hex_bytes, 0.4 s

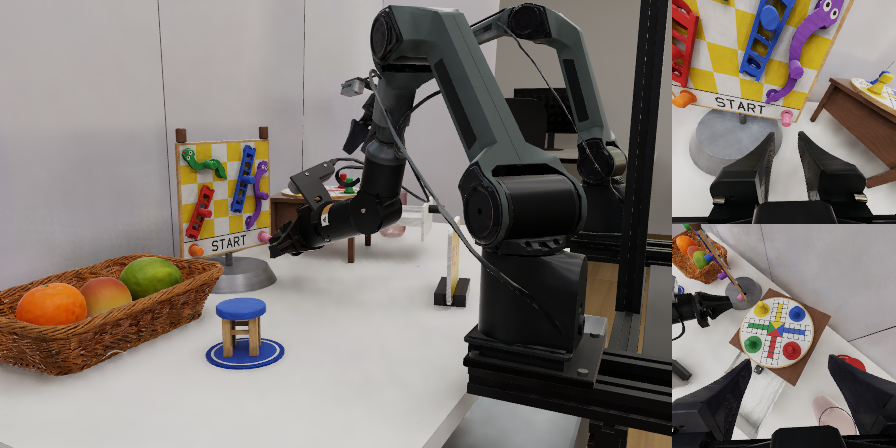R 45 75 1279, -57 79 -23, -32 5 95, 99. L -90 211 1025, -66 33 68, 63 -25 74, 29. Camera 282, 0 18 98, 100 0 0

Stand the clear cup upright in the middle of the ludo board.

62292878C7587108C000D800800800800800800B3F
